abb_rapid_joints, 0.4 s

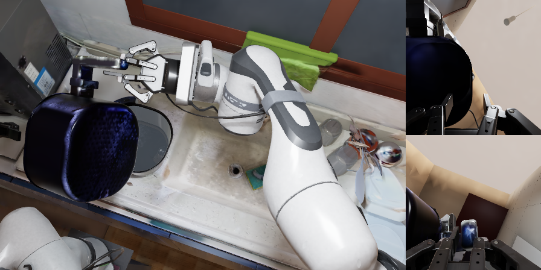R joints -20 6 56 -113 106 105 -147, 404 250 584, -25 94 21, 90 14 41, 25. L joints -30 -73 85 -138 -36 71 33, 206 426 521, -8 -92 39, -50 37 78, 51. Camera 87 -59 1193, 35 12 -93, 32 -95 0
T_ROB_R: MoveAbsJ [-19.9,5.9,55.6,-112.7,106.2,104.6,-147.0], vmax, fine, tool0;
T_ROB_R: g_MoveTo 24.9;
T_ROB_L: MoveAbsJ [-30.1,-73.4,84.6,-137.6,-36.0,70.8,32.8], vmax, fine, tool0;
T_ROB_L: g_MoveTo 50.6;

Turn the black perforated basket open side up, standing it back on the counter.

T_ROB_R: MoveAbsJ [-19.9,6.9,55.7,-112.2,105.9,104.6,-147.0], vmax, fine, tool0;
T_ROB_R: g_MoveTo 0.0;
T_ROB_L: MoveAbsJ [-30.0,-73.4,84.5,-137.8,-36.0,71.0,32.9], vmax, fine, tool0;
T_ROB_L: g_MoveTo 50.5;
